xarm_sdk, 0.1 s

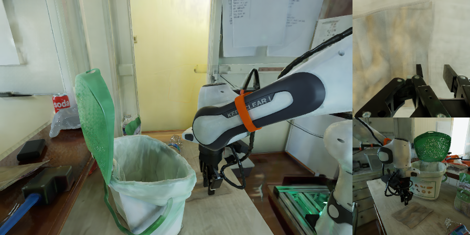R 404 -93 44, -1 2 -100, -24 97 2, 36. Camera 507 412 485, 1 -94 -35, -100 -1 -1
arm.set_servo_cartesian([403.9, -93.1, 44.3, 178.9, -0.3, -165.8])
arm.set_gripper_position(347)

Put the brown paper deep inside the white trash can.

arm.set_servo_cartesian([418.3, -97.2, 35.5, 179.8, 0.2, -166.6])
arm.set_gripper_position(343)
